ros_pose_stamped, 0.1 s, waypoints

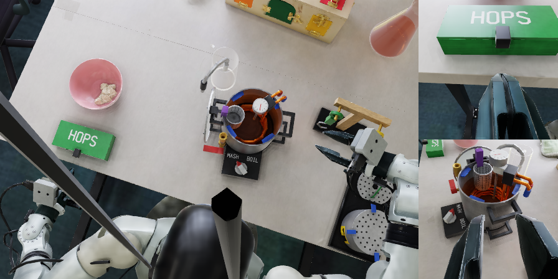R 306 -136 211, 13 90 -42, 99 -14 0, 26. L 49 380 23, 90 10 -41, 11 -99 0, 0. Camera 87 24 936, 18 7 -98, 38 -92 0
right_pose: {position: {x: 0.3062, y: -0.1365, z: 0.2106}, orientation: {x: -0.636, y: -0.551, z: -0.408, w: 0.354}}
right_gripper: {position: 0.0256}
left_pose: {position: {x: 0.0494, y: 0.3800, z: 0.0234}, orientation: {x: -0.839, y: -0.048, z: -0.541, w: 0.031}}
left_gripper: {position: 0.0000}

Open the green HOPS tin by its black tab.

right_pose: {position: {x: 0.3060, y: -0.1370, z: 0.2107}, orientation: {x: -0.636, y: -0.550, z: -0.409, w: 0.355}}
right_gripper: {position: 0.0259}
left_pose: {position: {x: 0.0853, y: 0.3822, z: 0.0223}, orientation: {x: -0.839, y: -0.041, z: -0.542, w: 0.024}}
